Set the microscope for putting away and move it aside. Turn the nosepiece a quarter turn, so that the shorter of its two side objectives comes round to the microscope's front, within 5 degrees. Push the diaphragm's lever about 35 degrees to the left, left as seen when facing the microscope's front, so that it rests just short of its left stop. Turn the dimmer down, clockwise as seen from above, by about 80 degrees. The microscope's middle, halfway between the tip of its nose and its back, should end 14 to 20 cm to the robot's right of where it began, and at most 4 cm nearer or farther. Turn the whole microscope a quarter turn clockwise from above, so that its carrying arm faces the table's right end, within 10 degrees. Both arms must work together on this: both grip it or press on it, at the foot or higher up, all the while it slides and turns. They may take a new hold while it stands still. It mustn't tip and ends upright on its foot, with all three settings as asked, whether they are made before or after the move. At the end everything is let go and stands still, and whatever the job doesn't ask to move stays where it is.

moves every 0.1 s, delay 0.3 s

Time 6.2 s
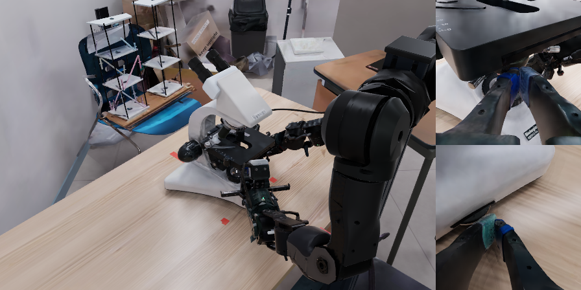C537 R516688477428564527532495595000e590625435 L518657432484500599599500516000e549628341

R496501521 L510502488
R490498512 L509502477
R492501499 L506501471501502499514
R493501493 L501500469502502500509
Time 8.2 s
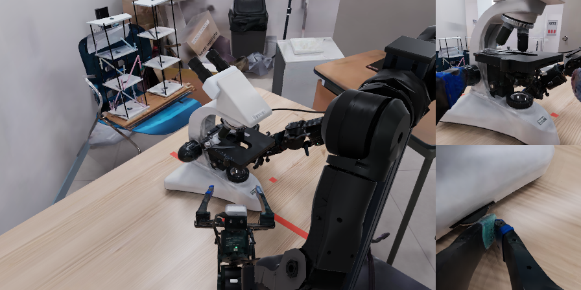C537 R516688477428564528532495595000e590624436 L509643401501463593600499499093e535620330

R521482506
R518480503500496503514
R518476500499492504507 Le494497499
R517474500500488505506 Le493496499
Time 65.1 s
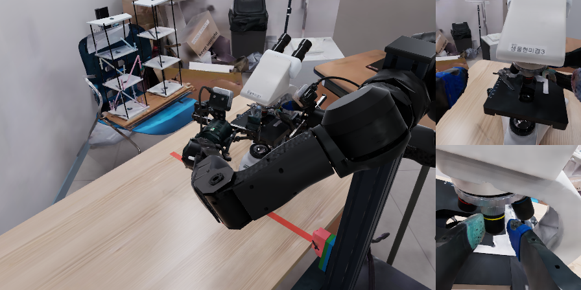C537 R541635466432517571563465569023e627624409 L514618445544492589590499456093e504603350

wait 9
R501499502
R502498502
R502499502
R502499502
R501498502
R501499502
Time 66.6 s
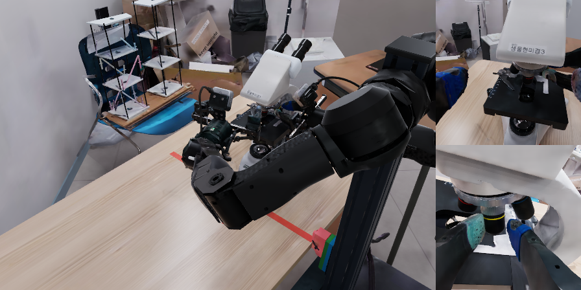C537 R541635466432517571564466569023e627624409 L514618445544492589590499456093e504603350

R501499502
R502499502
R502499502
R501499502
R501499502
R501499502
R501499502
R501499502
R502499502
R502499502
R502499503
R502499503
R502499502
R502499502
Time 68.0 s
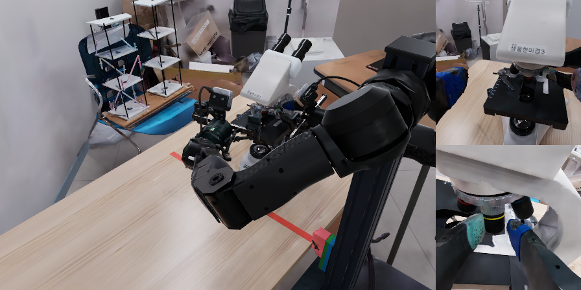C537 R541635467432517571563466569023e627624410 L514618445544492589590499456093e504603350

R501499502
hold
hold
hold
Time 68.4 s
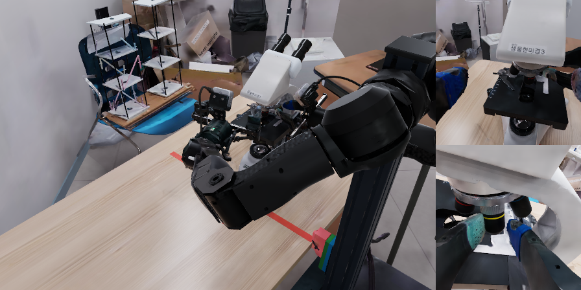C537 R541635467432517571563465569023e627624410 L514618445544492589590499456093e504603350

R501501500
R500502499
R499502498
R498501497
R498500497
R498500497
R497501497
R497501497
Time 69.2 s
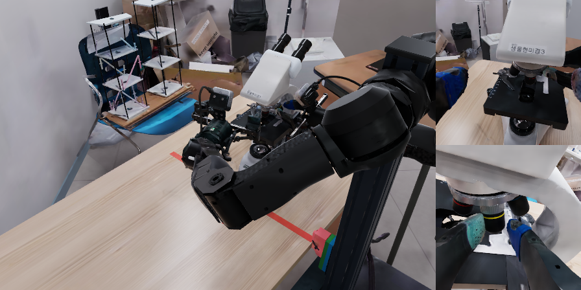C537 R542635467432517572564465569023e627624410 L514618445544492589590499456093e504603350

R498501497
R498500497
R497500497
R497500497
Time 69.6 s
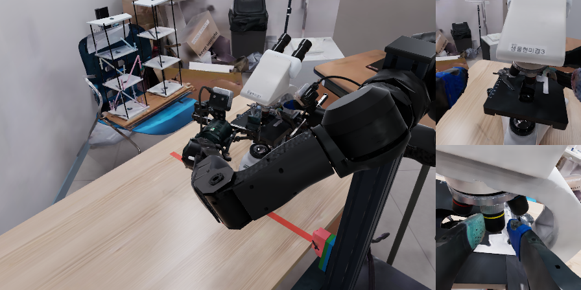C537 R542634467433517572564465568023e627624410 L514618445544492589590499456093e504603350

R498501497
R498501497
R497500497
R497500497
R498501497
R497501496
R497501496
R497501496
R497501496
R497501496
R497501496
R497501497
R497501497
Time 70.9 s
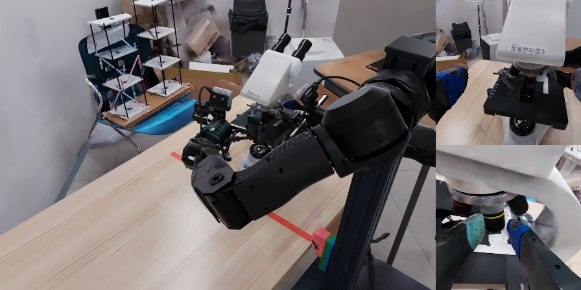C537 R542634467433517572564465568023e627624409 L514618445544492589590499456093e504603350

R497501497
R497501497
R498501498
R498501498
R498501497
R497501497
R497501498
R498501498
R498501498
R497501497
R497502496
R497501497
R498501498
R498501498
R497501497
R497501497
R498501498
R498501498
R498501498
R498501498
R498501498
R497501497
R497501497
R498501498
R498501498
R497502497
R497502497
R497501498
R497501498
R497501498
R497500498
R497500498
R497500497
R497500497
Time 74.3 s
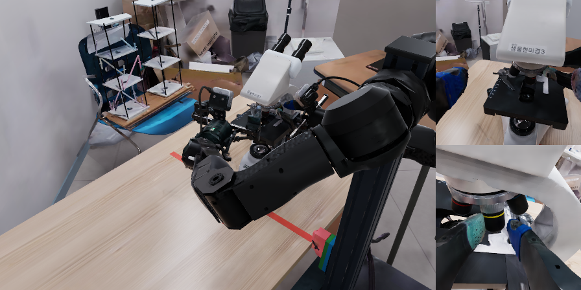C537 R542635467434517573565464567023e627624409 L514618445544492589590499456093e504603350

R497500498
R497500498
R497500497
R497500497
R497500498
R497501497
R497501497
R497501497
R497501497
R497501497
R497501497
R498500498
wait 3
R498500499
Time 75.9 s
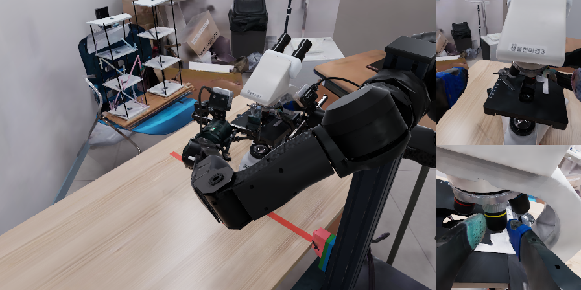C537 R542635467433517573565465568023e627624409 L514618445544492589590499456093e504603350

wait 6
R499501498
R499501498
hold
hold
hold
hold
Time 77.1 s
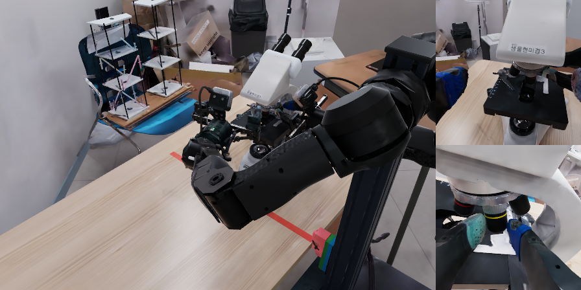C537 R541635467434516573565464567023e627624409 L514618445544492589590499456093e504603350

hold
hold
R499501499
hold
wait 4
